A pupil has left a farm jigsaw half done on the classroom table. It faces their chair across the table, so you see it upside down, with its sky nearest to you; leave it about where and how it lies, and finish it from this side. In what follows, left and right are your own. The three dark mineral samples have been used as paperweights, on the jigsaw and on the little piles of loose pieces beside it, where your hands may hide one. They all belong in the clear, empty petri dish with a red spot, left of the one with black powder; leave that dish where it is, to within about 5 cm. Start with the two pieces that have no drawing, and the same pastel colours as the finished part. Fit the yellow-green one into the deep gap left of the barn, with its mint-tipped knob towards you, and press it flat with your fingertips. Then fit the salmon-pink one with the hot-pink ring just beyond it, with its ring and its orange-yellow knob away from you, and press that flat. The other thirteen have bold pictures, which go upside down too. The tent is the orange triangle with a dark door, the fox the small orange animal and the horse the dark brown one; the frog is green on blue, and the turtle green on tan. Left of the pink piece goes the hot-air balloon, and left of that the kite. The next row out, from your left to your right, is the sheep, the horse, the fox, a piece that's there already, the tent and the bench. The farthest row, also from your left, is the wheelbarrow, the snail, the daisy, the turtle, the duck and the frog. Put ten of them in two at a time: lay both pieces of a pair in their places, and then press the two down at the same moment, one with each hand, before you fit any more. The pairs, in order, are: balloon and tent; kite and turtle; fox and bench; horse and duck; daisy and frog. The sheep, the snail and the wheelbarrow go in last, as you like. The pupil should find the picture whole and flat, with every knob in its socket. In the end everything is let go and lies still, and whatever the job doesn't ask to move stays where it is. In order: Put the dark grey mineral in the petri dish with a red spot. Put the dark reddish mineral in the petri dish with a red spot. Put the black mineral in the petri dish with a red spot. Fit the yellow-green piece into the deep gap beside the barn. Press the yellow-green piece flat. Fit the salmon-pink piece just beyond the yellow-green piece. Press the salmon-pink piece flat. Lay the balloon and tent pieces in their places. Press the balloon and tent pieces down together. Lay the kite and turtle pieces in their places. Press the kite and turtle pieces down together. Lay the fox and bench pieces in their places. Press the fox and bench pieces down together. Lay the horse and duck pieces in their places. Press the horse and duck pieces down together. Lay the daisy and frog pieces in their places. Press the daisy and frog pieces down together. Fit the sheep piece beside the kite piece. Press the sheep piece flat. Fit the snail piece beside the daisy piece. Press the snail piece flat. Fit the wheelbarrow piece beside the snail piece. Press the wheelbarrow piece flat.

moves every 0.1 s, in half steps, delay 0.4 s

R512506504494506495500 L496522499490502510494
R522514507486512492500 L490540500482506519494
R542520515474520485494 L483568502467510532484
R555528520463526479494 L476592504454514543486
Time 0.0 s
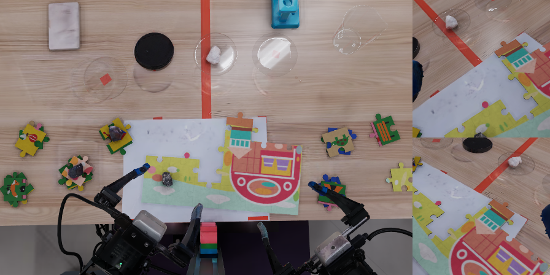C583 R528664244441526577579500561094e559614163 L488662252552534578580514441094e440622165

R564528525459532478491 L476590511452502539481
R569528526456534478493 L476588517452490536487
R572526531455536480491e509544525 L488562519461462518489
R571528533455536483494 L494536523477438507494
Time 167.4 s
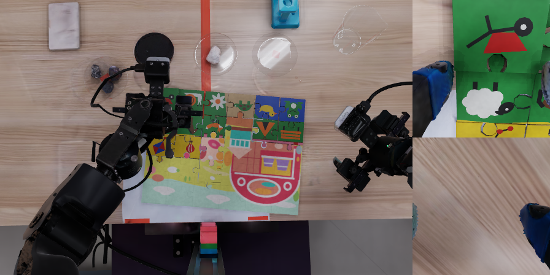C583 R566697268477595520564499577066e591611219 L476713290500597525600501495058e449643232

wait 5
L500496503500502500492
L501492506500502500492
L503494512500502500478
L504496518500504500482
L506498522501504498473
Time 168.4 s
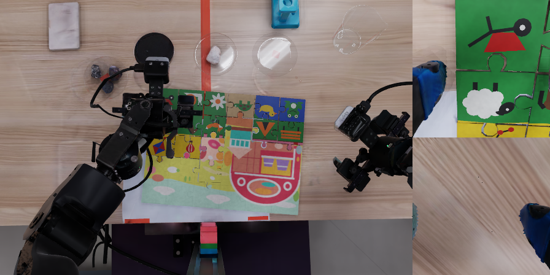C583 R566697268477595520564499577066e591611219 L476712290500597525600502496063e449643232

L507498523501504498481
L507498521501502498478
L506498518501502498486
L507500513501502498489
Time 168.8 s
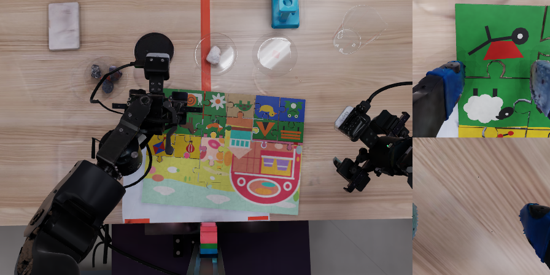C583 R566697268477595520564499577066e591611219 L476712292500597526600502494037e450643233

L505500509501502498495
L502504497496500499500
L497512488493500499500
L494518478489500501500
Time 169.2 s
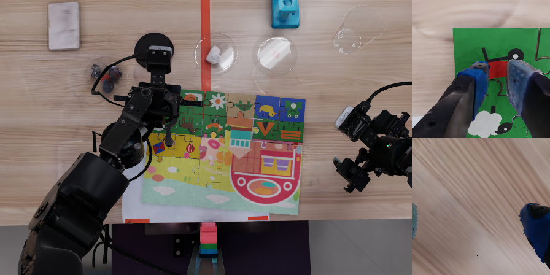C583 R566697268477595520564499577066e591611219 L477712296501596527600502492009e451642236

L493524469488498503500
L496516479492498501500
L498514480492500501500
L498514480492500501500
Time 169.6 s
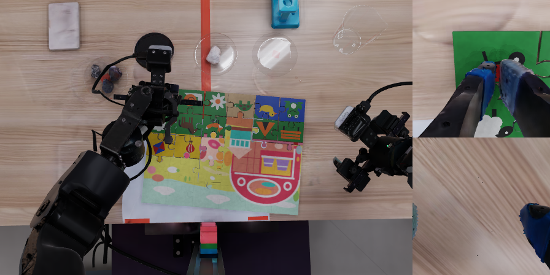C583 R566697268477595520564499577066e591611219 L476713296500597525600502492003e452642236

L498514480492500501500
L498514480492500501500
L498514480492500501500
L498514480492500501500
L498514480492500501500
L504500495498500499500
L509486512505502497500
L491458493505502497511
L468436472504500498511
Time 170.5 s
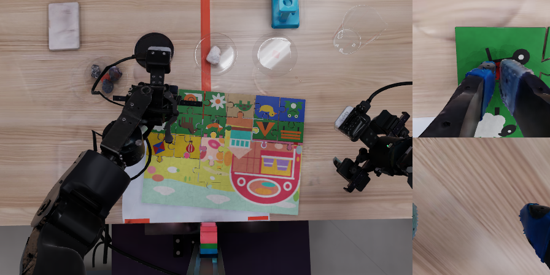C583 R566697268477595520564499577066e591611219 L476713295500597524600502492002e451642236

L434450438502498501526
L416470413498498503521
L410484401492498504528
L414486402492498504519e432482408
L427488418495498503520e450482418
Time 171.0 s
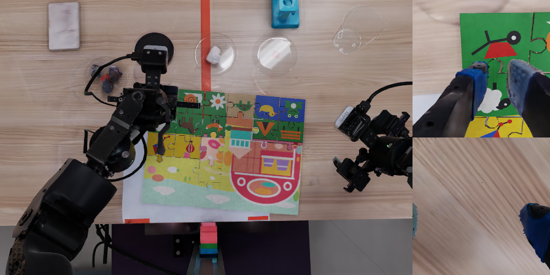C583 R566697268477595520564499577066e591611219 L474704293503596528600500491017e444642231

L443494427493498502512
L460498443493500502511
L468498462496500502506
L486500479
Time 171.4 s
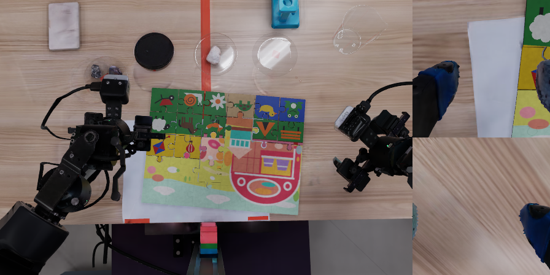C583 R566697268477595520564499577066e591611219 L459699277501596527600501493052e430639217

L493500489
hold
hold
hold
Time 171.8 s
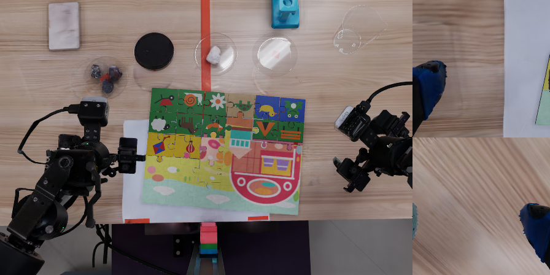C583 R566697268477595520564499577066e591611219 L452698268500597525600501494065e424636209

hold
hold
hold
hold
hold
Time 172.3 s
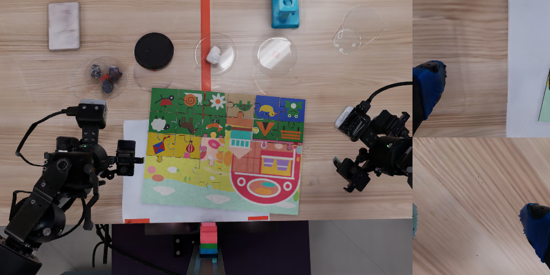C583 R566697268477595520564499577066e591611219 L452698268500597524600501494065e423635208

hold
hold
hold
hold
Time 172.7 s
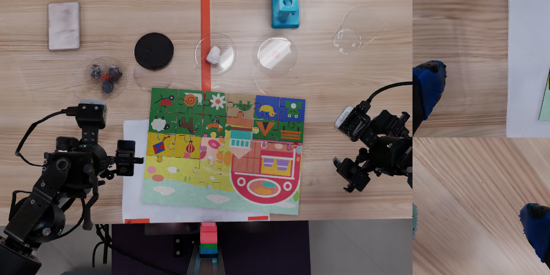C583 R566697268477595520564499577066e591611219 L452698268500597524600501494065e423635208

hold
hold
hold
hold
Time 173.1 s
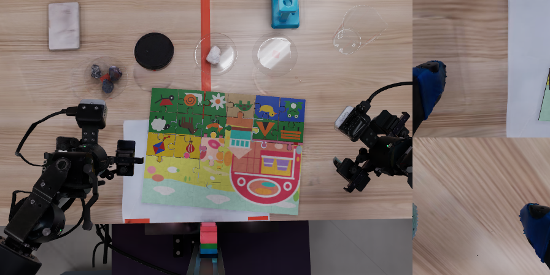C583 R566697268477595520564499577066e591611219 L452698267500597524600501494065e423635208

done
